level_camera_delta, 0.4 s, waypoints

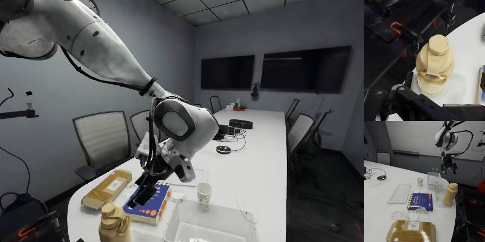R -155 345 385, -71 71 -5, -7 0 100, 88. Camera 649, 0 26 96, 100 1 0

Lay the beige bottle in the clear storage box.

R424580490500493500501
